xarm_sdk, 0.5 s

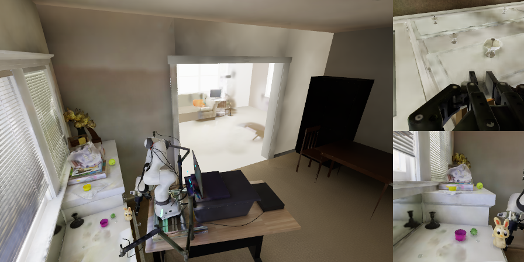R 247 -121 -316, 19 43 -88, -23 89 39, 20. Camera -70 1235 1011, -16 -91 -37, -98 18 0
arm.set_servo_cartesian([246.5, -121.1, -316.1, 156.3, 15.3, -172.4])
arm.set_gripper_position(192)

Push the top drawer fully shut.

arm.set_servo_cartesian([294.8, -110.8, -323.1, 154.2, 26.0, -174.3])
arm.set_gripper_position(196)
